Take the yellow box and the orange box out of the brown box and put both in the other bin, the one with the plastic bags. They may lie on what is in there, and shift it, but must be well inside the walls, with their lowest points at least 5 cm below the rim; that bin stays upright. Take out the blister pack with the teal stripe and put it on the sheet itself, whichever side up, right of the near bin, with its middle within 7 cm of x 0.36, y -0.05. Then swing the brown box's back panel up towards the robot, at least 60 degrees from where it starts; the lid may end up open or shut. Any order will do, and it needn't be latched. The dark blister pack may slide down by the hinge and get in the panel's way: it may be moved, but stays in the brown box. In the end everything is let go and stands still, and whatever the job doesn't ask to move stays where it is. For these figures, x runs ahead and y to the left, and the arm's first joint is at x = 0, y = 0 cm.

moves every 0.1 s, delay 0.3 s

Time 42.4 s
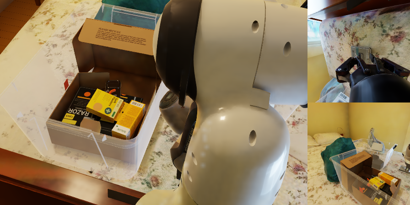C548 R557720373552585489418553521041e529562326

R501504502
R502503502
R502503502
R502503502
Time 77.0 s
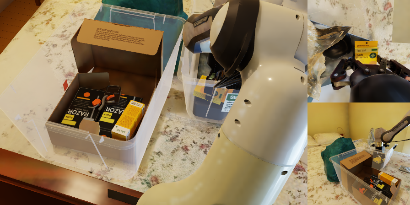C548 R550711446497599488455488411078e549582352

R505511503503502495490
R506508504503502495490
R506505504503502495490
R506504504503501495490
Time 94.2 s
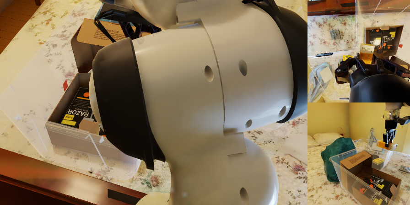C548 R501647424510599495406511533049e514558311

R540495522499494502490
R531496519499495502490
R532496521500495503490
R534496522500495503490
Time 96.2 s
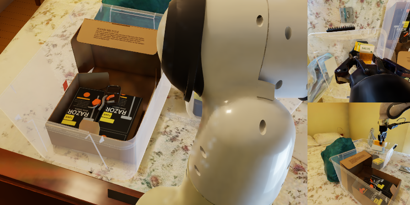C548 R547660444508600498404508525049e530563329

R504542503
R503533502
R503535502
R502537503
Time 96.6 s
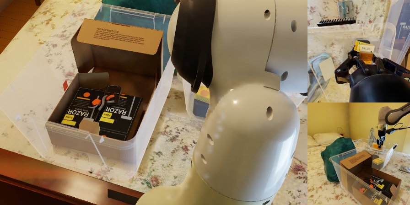C548 R549670446507600498403507524048e533566334

R502542503
R501534503
R501533503
R501529503
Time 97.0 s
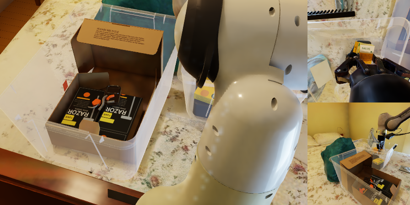C548 R549682446507600498403507522048e536568338

R502527503
R501524503
R501521503
R502517503
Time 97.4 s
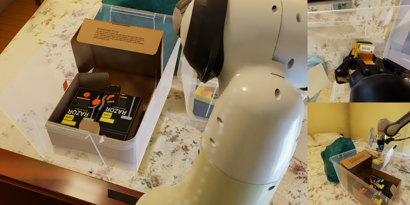C548 R549692446507600498403507522048e538571342

R502512503
R502510503
R502509503
R502509503
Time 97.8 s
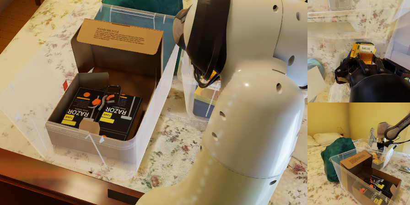C548 R549698446506600498403507522048e539573344

R502510503
R502509503
R502506503
R502503502
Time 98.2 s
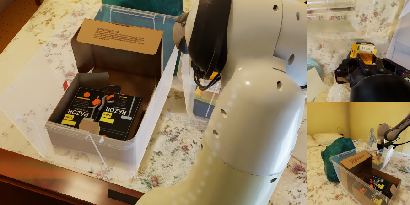C548 R549701446507600498403507522048e540574345

R502502503
R502502503
R502502502
R502502502
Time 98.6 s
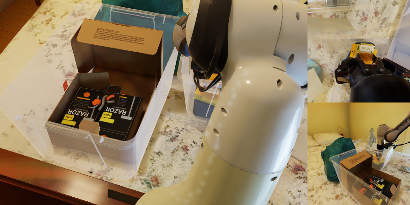C548 R549703446507600498403507522048e540574346

R502502502
R502502502
R502502502
R502502502
R502502502
R501501502
R501501502
R501501502
R501501502
R501501502
R501501502
R501501502
R501501502
R501501502500500500520
R500500501500500500520
R500499500500500500520
R499498500500500500512
R499496499
R498495499
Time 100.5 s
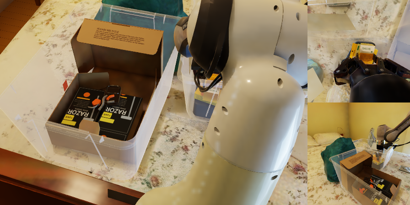C548 R550704447507600498403507522061e540575347

R498495499
R498495499
R498495499
R498495499
R498496499
R498496498
R498480498
R498463497
R498445496499497501500
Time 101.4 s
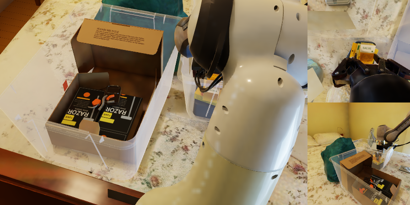C548 R550704447507600499403507522068e540575347

R496434493498494502500
R495426491498487504500
R496423489498480505500
R495424489497476506500
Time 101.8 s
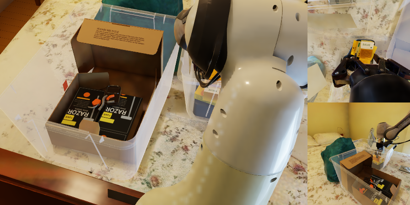C548 R550696449508600500403508522068e539573344

R493426489497473506500
R485434490497472506500
R478441490498472507500
R471454491500474502500
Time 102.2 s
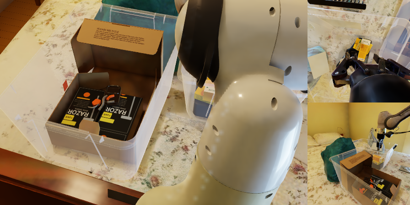C548 R550674449506600501400506505068e535567336

R468464491503476497500
R464474490505477492500
R461481488506478489500
R460488487508478486493
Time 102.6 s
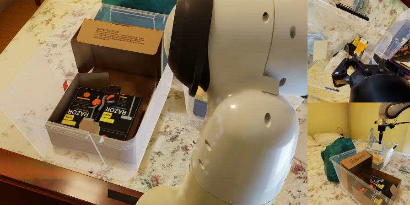C548 R546657449504600503402505480068e531564330

R459492486509478484493
R458496485510478483493
R457497485510479483500
R457498485510479483500
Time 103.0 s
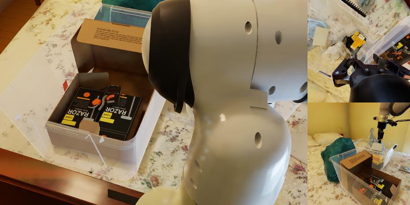C548 R534650449512599512409516461063e525561324

R457498486510480483500
R458498486511481483500
R458498487511482484500
R459500488511482484494
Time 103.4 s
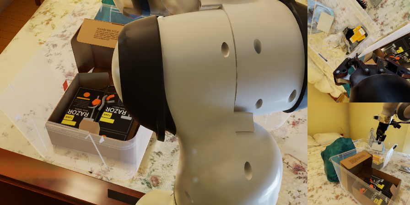C548 R519649448523594526423534445058e518559316

R460502490511482484494
R462506492511482484493
R462509494511482484500
R463514497512484487500
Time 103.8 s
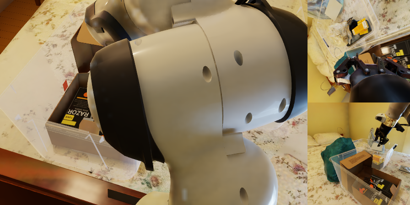C548 R504648447530586542442551437055e513558310

R463518501513486489500
R469520502511489492500
R470526506511490494500
R470530510510490496500
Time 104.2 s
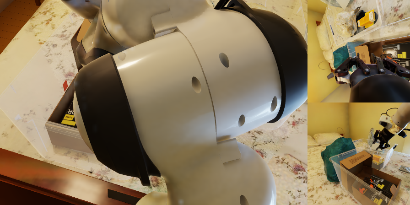C548 R491650447533574559463567436050e511558308

R471532512510490497500
R480527510506493498500
R483523511505495499500
R485517512505496498500
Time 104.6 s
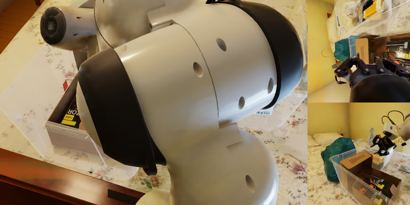C548 R481655448531562572476578443050e511559313

R484515511505496498500
R485514509504497498500
R486513507504498499500
R489511506503498499500
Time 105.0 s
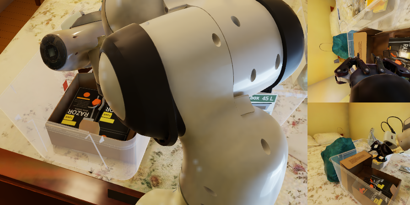C548 R476662450527557578482582446050e515560321

R490509506503498499500
R491508505502498499500
R492508505503499498500
R493507504502499498500
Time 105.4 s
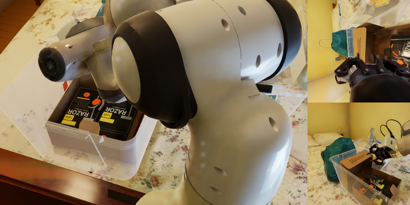C548 R472665452525553581484585449050e517562327

R495506503
R497504502
R499502502
hold
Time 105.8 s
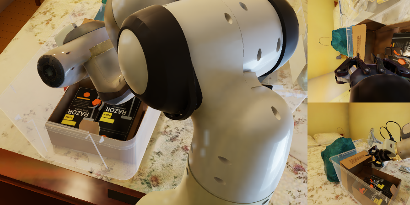C548 R470667453524551583486586451050e518563330

hold
hold
hold
hold
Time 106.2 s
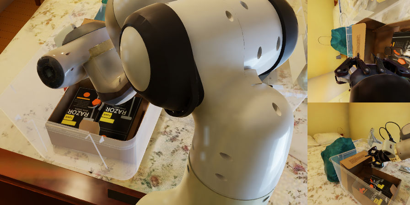C548 R469668453523551583486586451050e518564332

hold
hold
hold
hold
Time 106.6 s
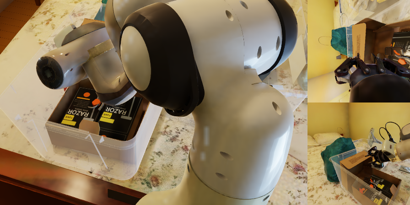C548 R469668453524551583487586451050e518564332

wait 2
R501504508
R503509517500499500500
R504514525
R505519530499498501500
R507522532
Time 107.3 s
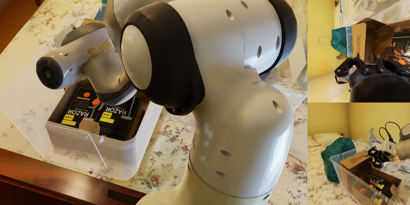C548 R469668454524550583487587452050e519565333

R507522532
R507518531
R505514529
R504505524
